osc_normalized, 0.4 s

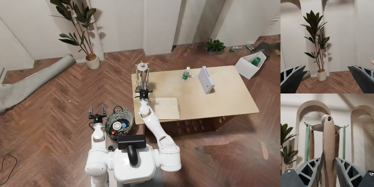R 648 -94 310, 95 -3 30, -4 -100 1, 20. L 491 317 179, 99 12 4, 12 -99 -11, 79. Camera -145 -42 1377, 53 -1 -85, -5 -100 -2

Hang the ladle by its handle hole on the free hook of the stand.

[0.065, 0.006, -0.014, 0.014, -0.188, -0.001, 1.00, 0.000, 0.000, 0.000, 0.000, 0.000, 0.000, -1.00]
